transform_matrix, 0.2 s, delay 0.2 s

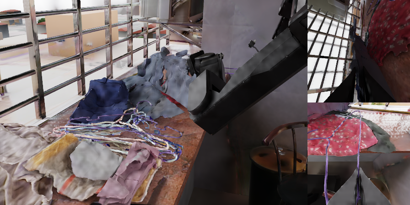R 208 -683 121, 77 1 -64, 2 -100 1, 4. L 419 -255 206, 67 -71 -23, -35 -3 -93, 17. Camera 132 1018 492, 31 -90 -32, -95 -32 0
right matrix: 0.638 0.018 0.770 0.208 0.017 -1.000 0.009 -0.683 0.770 0.007 -0.638 0.121; gripper: 0.004
left matrix: -0.653 -0.355 0.669 0.419 -0.708 -0.030 -0.706 -0.255 0.271 -0.934 -0.231 0.206; gripper: 0.017

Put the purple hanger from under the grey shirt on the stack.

right matrix: 0.638 0.018 0.770 0.208 0.017 -1.000 0.010 -0.683 0.770 0.007 -0.638 0.120; gripper: 0.000
left matrix: -0.664 -0.330 0.671 0.388 -0.710 -0.005 -0.705 -0.257 0.236 -0.944 -0.231 0.087; gripper: 0.000
